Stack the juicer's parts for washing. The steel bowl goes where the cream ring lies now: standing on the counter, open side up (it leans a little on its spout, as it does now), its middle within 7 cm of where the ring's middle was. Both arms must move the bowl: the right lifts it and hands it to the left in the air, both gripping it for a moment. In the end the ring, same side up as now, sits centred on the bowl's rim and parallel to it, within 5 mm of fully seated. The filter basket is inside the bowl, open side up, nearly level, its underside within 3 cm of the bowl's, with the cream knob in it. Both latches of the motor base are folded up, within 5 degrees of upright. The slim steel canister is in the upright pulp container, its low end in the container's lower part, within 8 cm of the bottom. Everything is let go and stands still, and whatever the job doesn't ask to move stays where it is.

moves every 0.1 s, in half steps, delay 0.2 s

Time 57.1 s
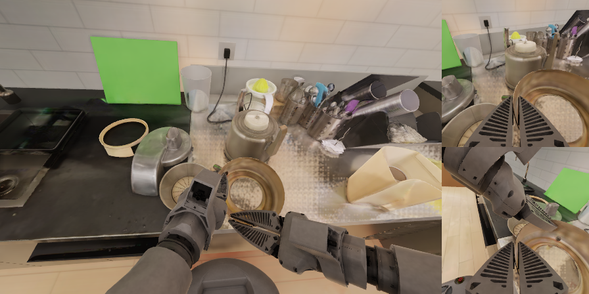C550 R515609276425552541536480591008e623570170 L508606306528550582594504465010e428569174

hold
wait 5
R502502500500502500535
R502502500500502500535
R502504500500500500526 L498500502500500500492
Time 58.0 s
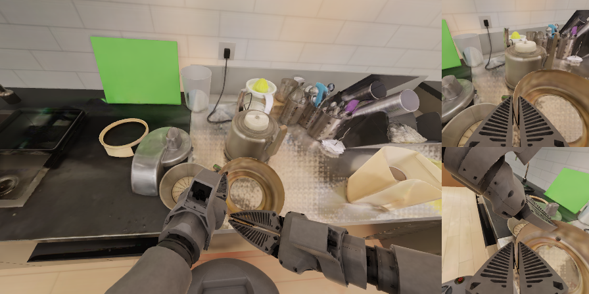C550 R515609276425552541536480591012e623570170 L508606306528550582594504465009e428569174

R500504498 L500498502500500500492
R502504498 L500500500500500500492
R502504498
R500504498
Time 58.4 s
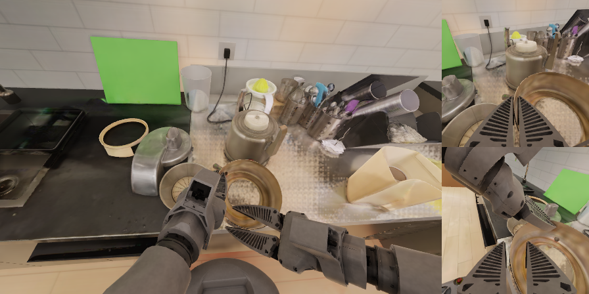C550 R515608276425552541536480591041e623570169 L507606306528550582594504466008e428569174

R507486492
R515466487
R528454476
R537452467
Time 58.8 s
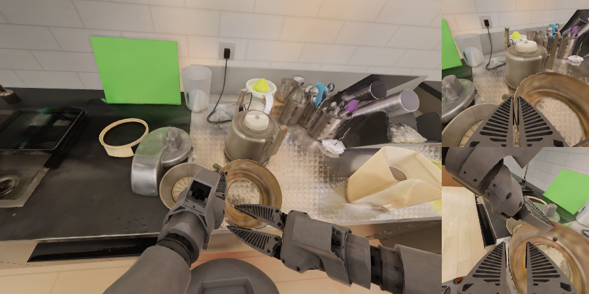C550 R517606276425552542536479591041e624569169 L507606306528550582594504466008e428569174

R522474472
R524494472 L472496500500496500492
R540494477 L442490502500492500492
R522496478 L458492499
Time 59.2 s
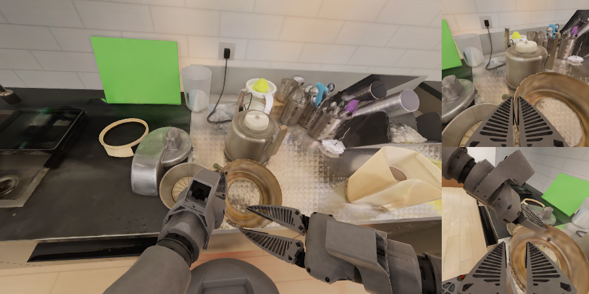C550 R523599273425552542536479591041e626566164 L506606306527550582594504466008e428569173

R501500484 L464496495498498500492
R496498494 L446492498500496498492
R496496496 L428492499500492500492
R496496496 L460500493
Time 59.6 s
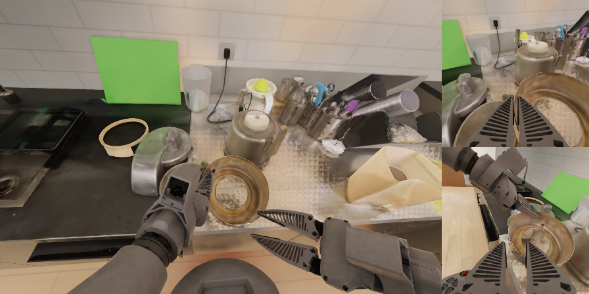C550 R528599270425552541536480591041e627563159 L495604307524550583595505470008e426566169

R496496498 L460498495498496500492
L444494498498494500492
L430492499500492500492
L460500495
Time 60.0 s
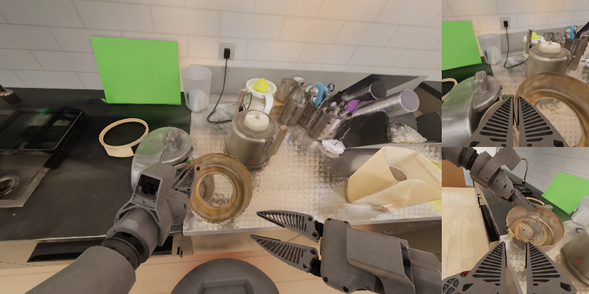C550 R528598270425552541536480591041e627562159 L483602307520550584597505475008e424562164

L458502497498496500492
L440500500498494500492
L424500501498492500492
L456504497e505498482
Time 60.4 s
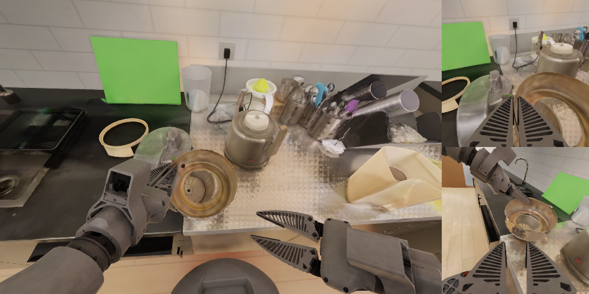C550 R527598270425552541536480591041e627562159 L472601308516550585598505479008e422559159

L456504497498494500492e507500484
L438502498498492500492
L424502501498490500492
L456504499
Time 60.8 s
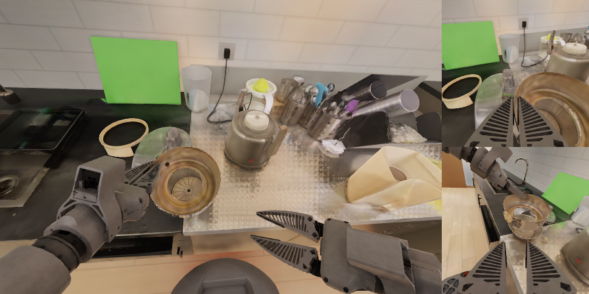C550 R527598270425552541536480591041e627562159 L460600308512550586598505483008e422558156

L456504499500496498492
L440502500500494498492
L424504501498490500492
L454504499
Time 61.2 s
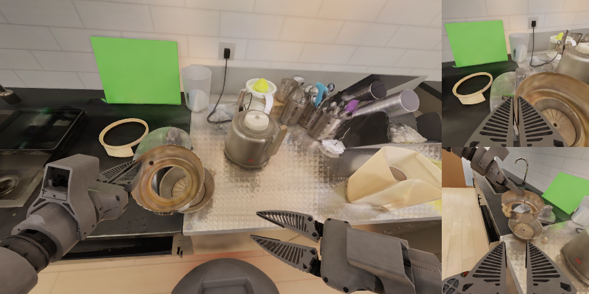C550 R527598270425552541536480591041e627562159 L449600308509550586599505487008e422556153

L454506499498496498492
L440506500498494498492
L424506503500490500492
L454504501
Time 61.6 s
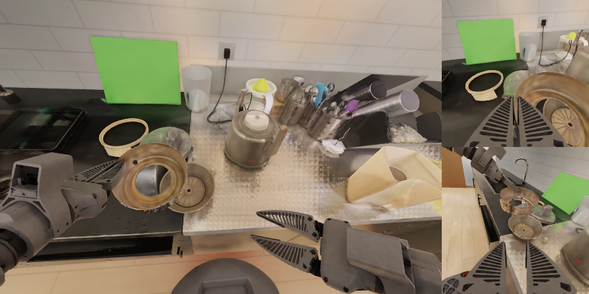C550 R527598270425552541536480591041e627562159 L435600308504551586600504493008e421554152

L452506501500494500492
L436508501500494500492
L422508502500492500492
L448506502500494500492
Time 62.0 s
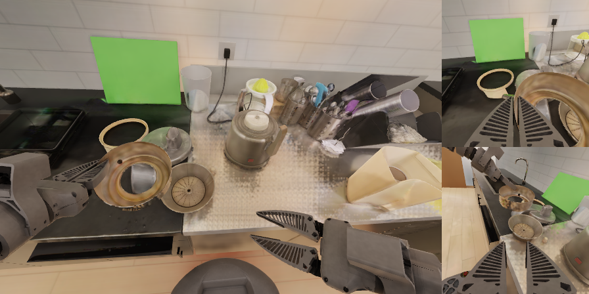C550 R527598270425552541536480591041e627562159 L426601308501551586600504496008e421553151

L450508502498494502492
L438510504500494500492
L424512503500492500492
L450508502500494500492
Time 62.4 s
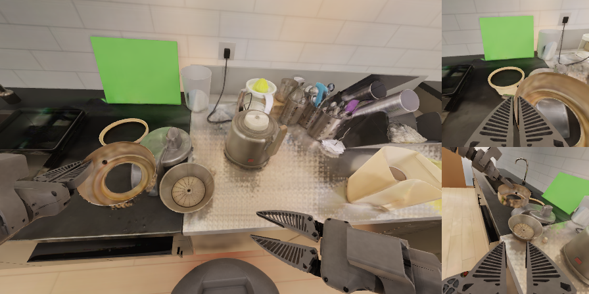C550 R527598270425552541536480591041e627562159 L414603309497551586600504501008e420552151

L450508504500494502492
L438512504500492500492
Re510494503 L424518503500490500492
Re510494503 L450510504
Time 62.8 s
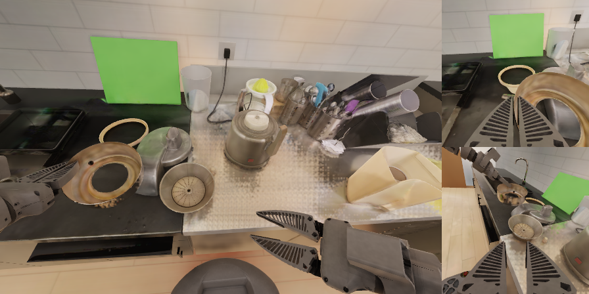C550 R527598270425552541536480591041e627562159 L403606309493552585600504505008e419552153

L450510504500494502492
L444512504500494500492
L440516504500494500492
L450512504502494500492
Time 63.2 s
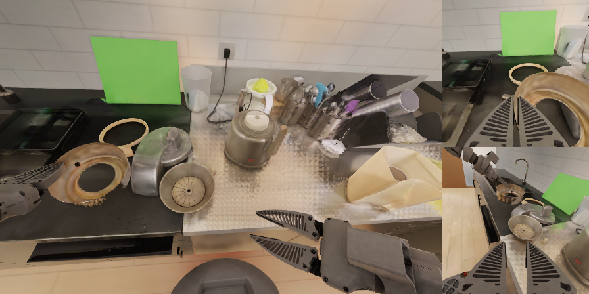C550 R527598270425552541536480591041e628562160 L391609309489552585599504510008e418552155

L470504504
L486512503
L490520501
L488522501
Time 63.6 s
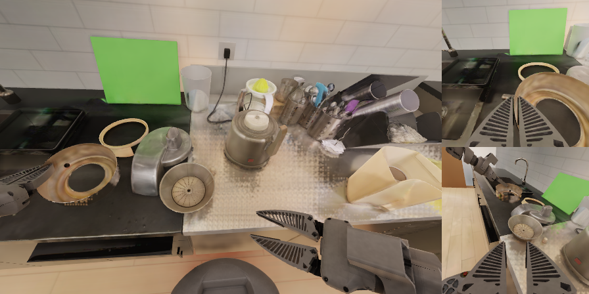C550 R527598270425552541536480591041e628562160 L383612309486552585599504513008e417552157

L490514501
L492512501
L492510501500498500492
L494508502
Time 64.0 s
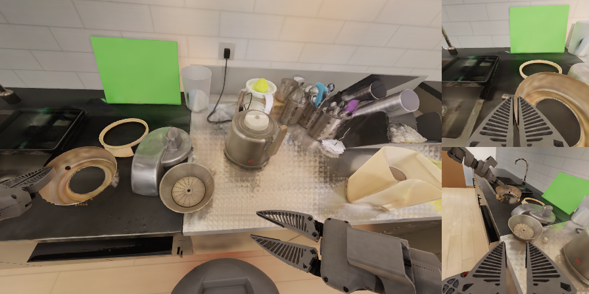C550 R527598270425552541536480591041e628562160 L381616309486552585599504514008e417553158

L492508501
L492510501
L494508502
L498504502
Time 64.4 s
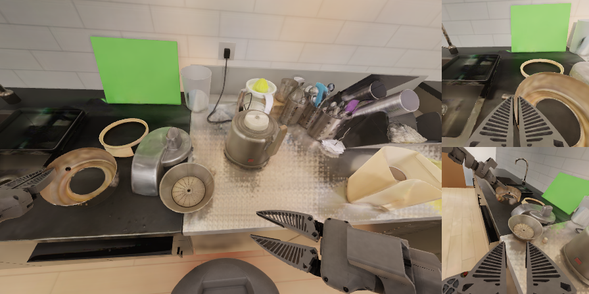C550 R527598270425552541536480591041e628562160 L380618310486552584599504514008e417553158

hold
hold
hold
L498512502500500504492
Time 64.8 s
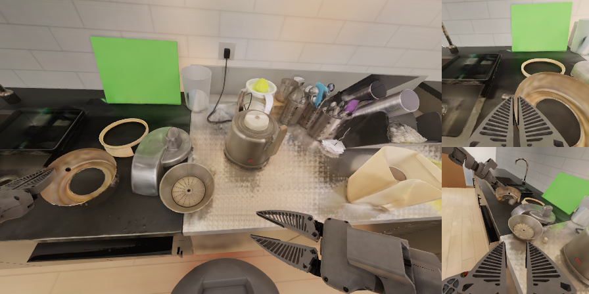C550 R527598270425552541536480591041e628562160 L380619310486552584599504514008e417553159

L498520504500498506492
L496520506500498506492
L494514506
L494510504
L494508502
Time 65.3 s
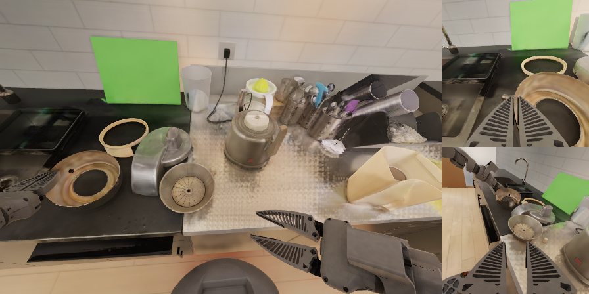C550 R527598270425552541536480591041e628562160 L380622310484552584599507514008e418555160

L498510502
L498510502500500502492
L498510502
L496508500
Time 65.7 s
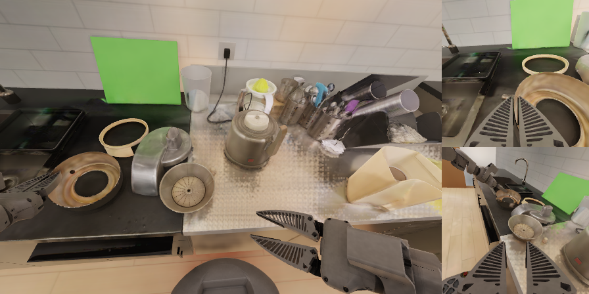C550 R527598270425552541536480591041e628562160 L380624311484551584599508514008e418555161

L498504500
hold
hold
hold
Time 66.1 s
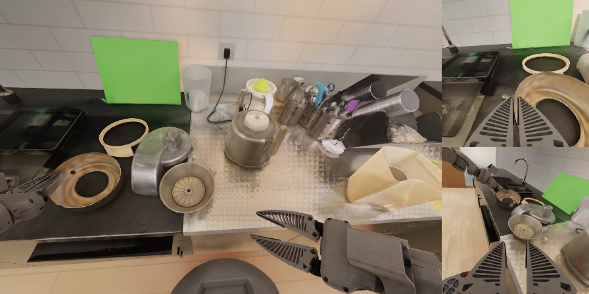C550 R527598270425552541536480591041e628562161 L379625311483551584599508514008e418556161

R492514524498502500500 L500502500500498500526
R485526547496502500500 L500502500500498500526
R483528567496502498500 L502488498498500500521
R483526575496504498500 L504476496498500500505
R485524573496504498500 L504470496
R485522575496504500500 L506470494
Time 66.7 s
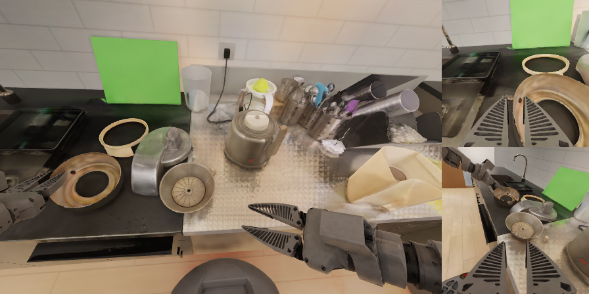C550 R524604277425554539537484592041e627568170 L380624311483551584599508515031e418555161

R483522575 L506466494
R481522573498502500500 L506468494
R481524573496504498500 L504484496
R483524575496504498500 L500496496
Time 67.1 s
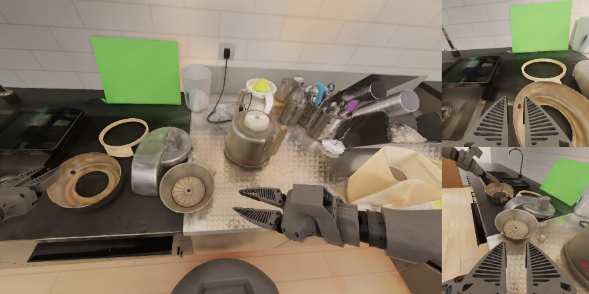C550 R519611291426555538539488591041e622574186 L381616311483551584599508515032e418554159

R485522575496504500500
R483524575496502500500
R479524573496502498500
R481522573498502498500
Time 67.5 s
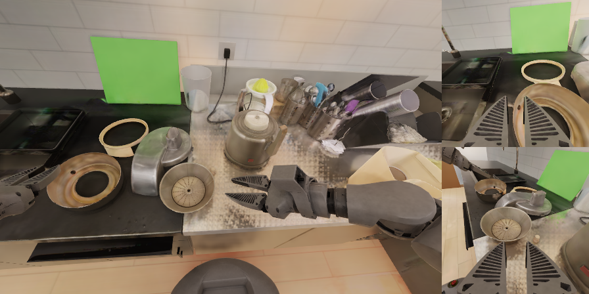C550 R516617302427557537540492591041e616577197 L381615311483551584599509515032e417553158

R481522571496504500500
R481520567
R480514559498502500500
R483510547
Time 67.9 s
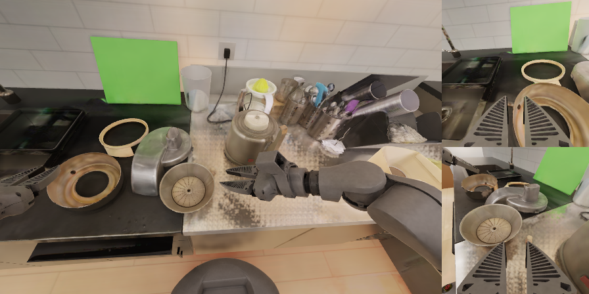C550 R513624314428559537542495591041e610579208 L381615310483551584599508515032e417553158

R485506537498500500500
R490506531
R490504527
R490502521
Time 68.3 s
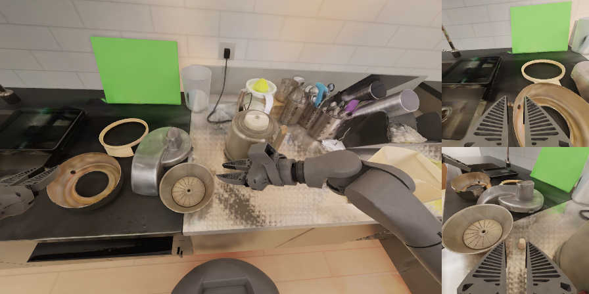C550 R510627322429560536543497590041e605579216 L381615310483552584599508515032e417553158

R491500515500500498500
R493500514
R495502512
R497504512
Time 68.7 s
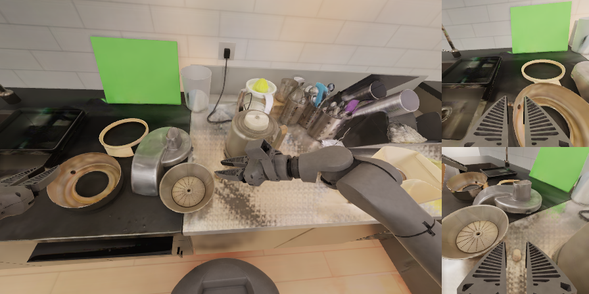C550 R509628325429560536543497590041e602578219 L381615310483552584599508515032e417553158

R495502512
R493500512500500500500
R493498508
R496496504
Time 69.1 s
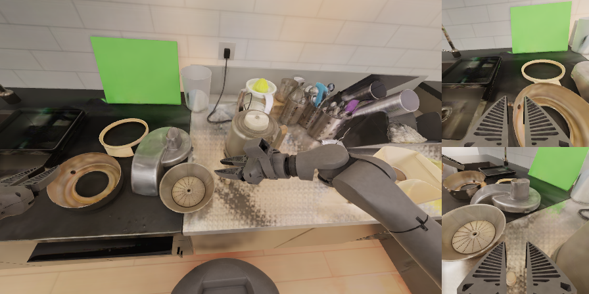C550 R509630327429561536544498590041e601578220 L381615310483552584599508515032e417553158

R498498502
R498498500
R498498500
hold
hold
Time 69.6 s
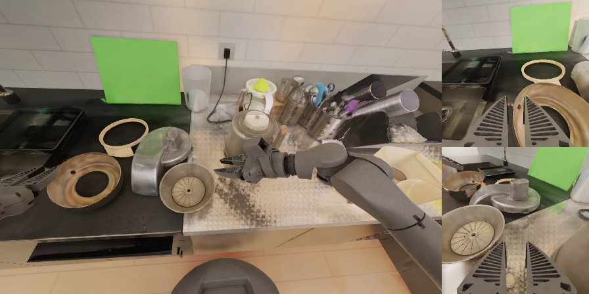C550 R508630328429561536544498590041e601578220 L381615310483552584599508515032e417553158

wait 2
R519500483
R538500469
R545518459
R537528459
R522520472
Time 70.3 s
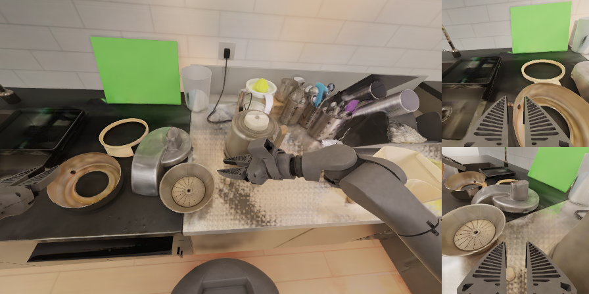C550 R512628325429561537544497590041e604578218 L381615310483552584599508515032e417553158

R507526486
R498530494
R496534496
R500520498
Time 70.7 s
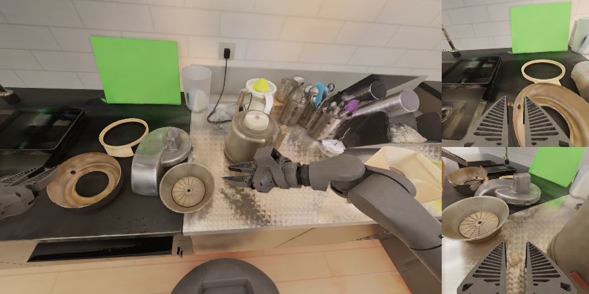C550 R516633322429561536543497590041e607579213 L381615310483552584599508515032e417553158

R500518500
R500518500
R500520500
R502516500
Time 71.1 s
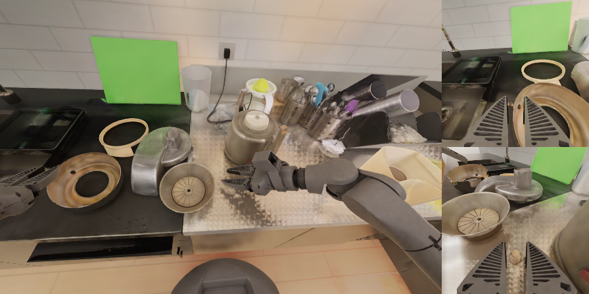C550 R515637321429561536543498590041e606579213 L381615310483552584599508515032e417553158

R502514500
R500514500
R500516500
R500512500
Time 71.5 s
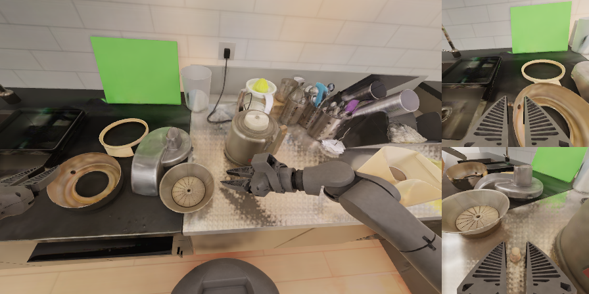C550 R515639321429561536543498590041e605579213 L381615310483552584599508515032e417553158

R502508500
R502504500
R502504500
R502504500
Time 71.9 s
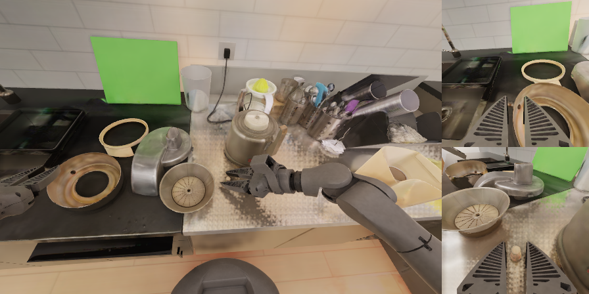C550 R515640321429561536543498590041e605579213 L381615310483552584599508515032e417553158

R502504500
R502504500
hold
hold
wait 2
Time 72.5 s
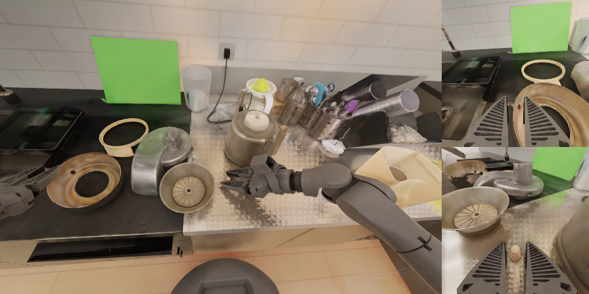C550 R515641321429561536544498590041e605579213 L381615310483552584599508515032e417553158

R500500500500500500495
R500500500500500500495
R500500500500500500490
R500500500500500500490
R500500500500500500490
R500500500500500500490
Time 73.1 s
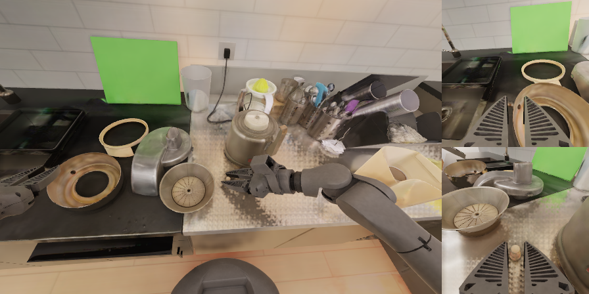C550 R515641321429561536544498590030e605579212 L381615310483552584599508515032e417553158

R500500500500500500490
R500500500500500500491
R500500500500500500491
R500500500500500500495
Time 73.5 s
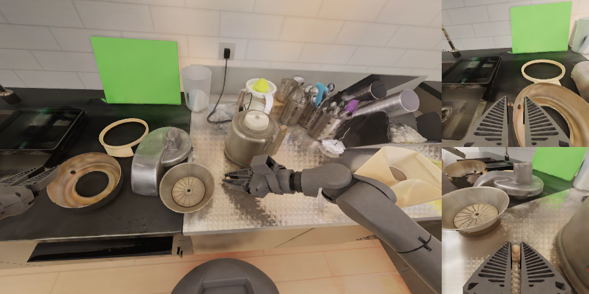C550 R515641321429561536544498590018e605579212 L381615310483552584599508515032e417553158

R500500500500500500495
R511480493500500500495
R523460488500500500505
R519446483
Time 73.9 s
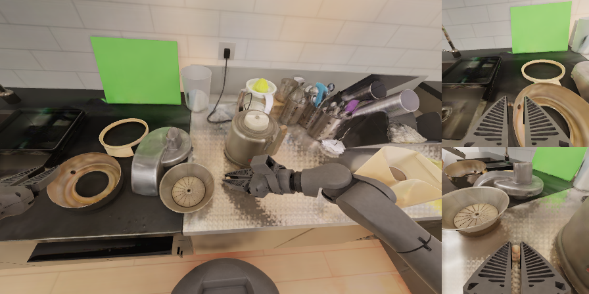C550 R515640321429561536544497590017e605579212 L381615310483552584599508515032e417553158

R505442480
R471432484498504500500
R447426488498508500500
R430432491500508502500
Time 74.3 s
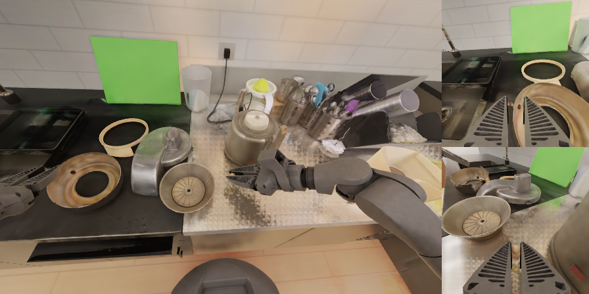C550 R517630319430561537545497589017e608579211 L381615310483552584599508515032e417553158

R430446497500508502500
R438458498500508502500
R434470499502506502500
R428484497502506500500
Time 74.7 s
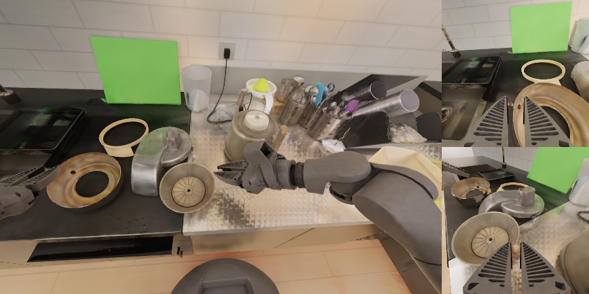C550 R505619317432561540550498587017e600581212 L381615310483552584599508515032e417553158

R430488495500506500500
R432494497500506502500
R438500500500506502500
R446504498500506500500
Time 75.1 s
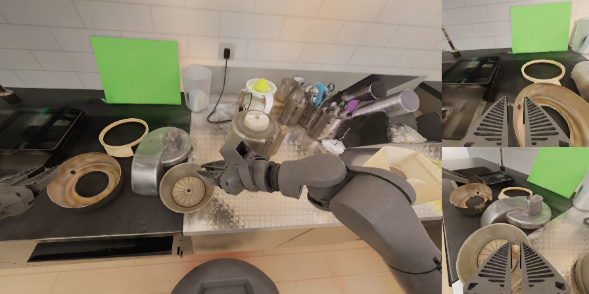C550 R492617315434561544553498585017e589582213 L381615310483552584599508515032e417553158

R456502499
R464502499498504500500
R474502502
R478502500
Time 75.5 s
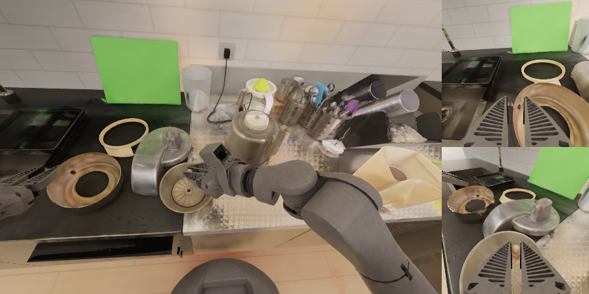C550 R481619315435561546557498582017e580582211 L381615310483552584599508515032e417553158

R484502501
R486500501
R488498503502502500500
R488496505
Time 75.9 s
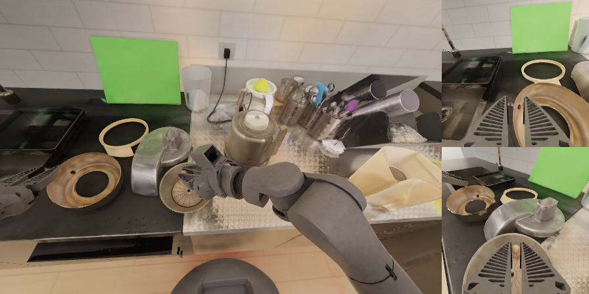C550 R477620314436562546557499582017e576582211 L381615310483552584599508515032e417553158

R488498501
R490500499
R492500501
R494498502
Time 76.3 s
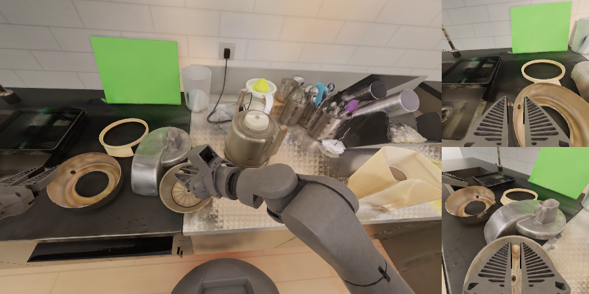C550 R475620314436561547558498582017e574582211 L381615310483552584599508515032e417553158

R498498502
R500496502
R500496502
hold
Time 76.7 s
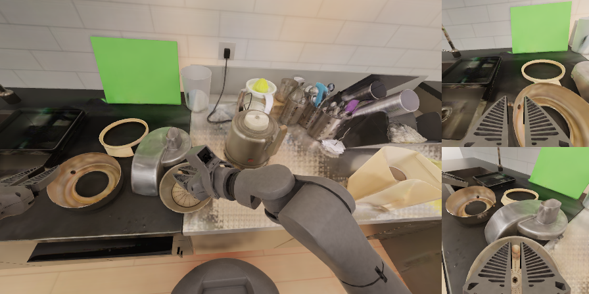C550 R474620314436561547558498582017e574582210 L381615310483552584599508515032e417553158

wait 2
R498514500
R496532498
R498542496
R500544494
R502528496
R502526496
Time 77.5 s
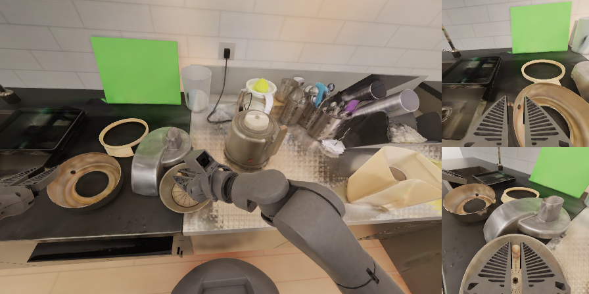C550 R474625314436561547558498582017e574582209 L381615310483552584599508515032e417553158

R502526498
R502528496
R502518496
R502516496
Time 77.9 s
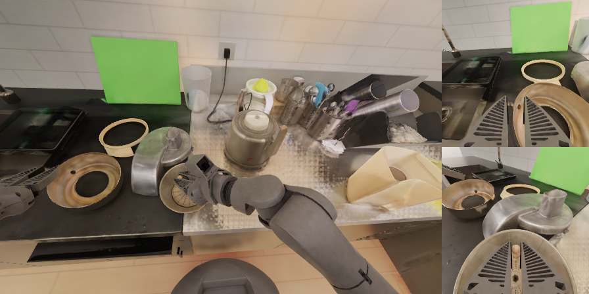C550 R474629314436561547558498582017e575582208 L381615310483552584599508515032e417553158

R502516496
R502518496
R502518496
R502518498
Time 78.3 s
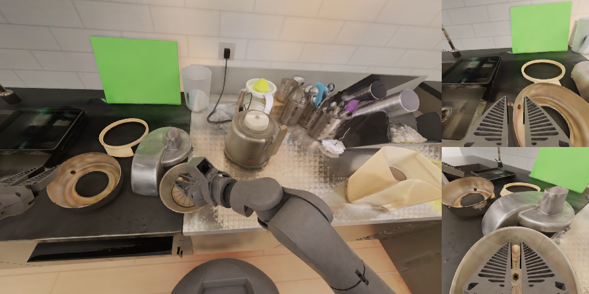C550 R474631314436561547558498582017e575582208 L381615310483552584599508515032e417553158

R502518498
R502514496
R502508496
R502506496
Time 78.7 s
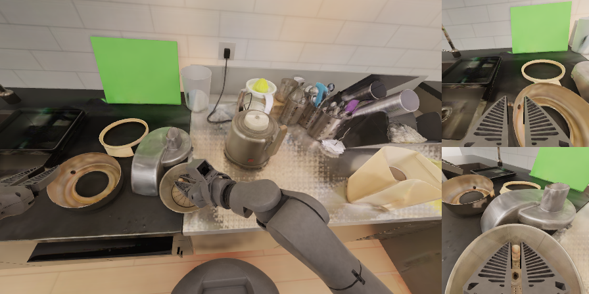C550 R474633314436561547558498582017e575582207 L381615310483552584599508515032e417553158

R500506496
R500506496
R502506496
R502504498
hold
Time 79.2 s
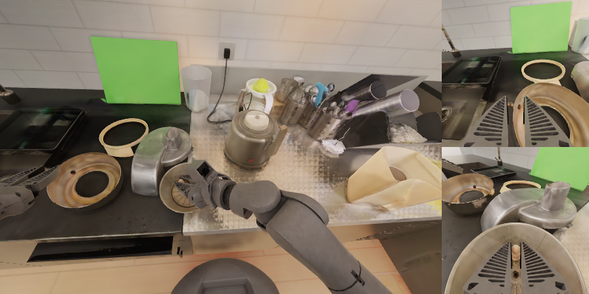C550 R474634314436561547558498582017e575583207 L381615310483552584599508515032e417553158

hold
hold
R500500500500502500523 L502488526498496498500
R500500500500502500523 L502476554494492496500
R504482496500500500515 L505464575494492496500
